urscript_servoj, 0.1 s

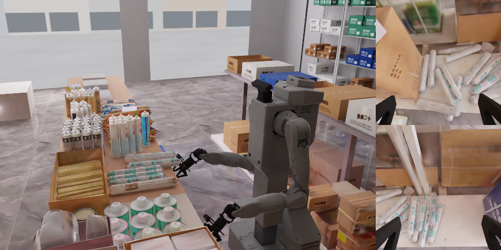R joints 4 -2 -2 111 -5 -52 -3, 598 -247 -241, 82 -2 -57, -4 -100 -2, 89. L joints -6 8 1 -96 -1 40 -1, 590 300 -379, 77 11 -63, 1 -99 -17, 89. Torso joints -415. Base. Camera 1197 1745 874, -31 -89 -34, -95 33 0
servoj([0.0684, -0.0399, -0.0347, 1.9438, -0.0933, -0.9117, -0.0469]) # right
rq_move(2) # right
servoj([-0.1088, 0.1409, 0.0147, -1.6807, -0.0195, 0.6938, -0.0136]) # left
rq_move(2) # left
set_torso([-0.415])
set_base([0.000, 0.000, 0.0000])

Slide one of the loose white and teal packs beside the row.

servoj([0.0592, -0.0499, -0.0143, 1.9911, -0.2018, -0.9403, -0.1480]) # right
servoj([-0.1088, 0.1409, 0.0147, -1.6944, -0.0195, 0.7075, -0.0136]) # left
